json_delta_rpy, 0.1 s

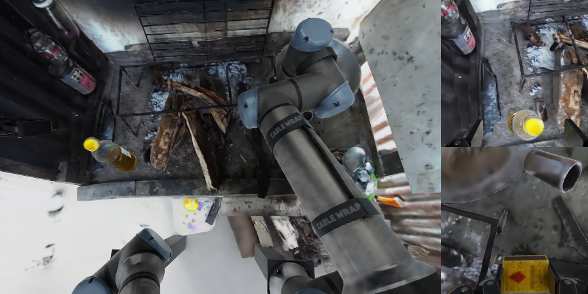R 586 -212 175, 0 0 -100, -91 -41 0, 48. L 404 373 410, 47 -2 -88, -5 -100 0, 88. Camera 239 -52 813, 29 4 -95, 5 -100 -3

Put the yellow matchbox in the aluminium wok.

{"right": {"position": {"x": 20.2, "y": -17.3, "z": 0.0}, "rotation": {"roll": 0.0, "pitch": 0.2, "yaw": 3.0}, "grip": 0.53}}
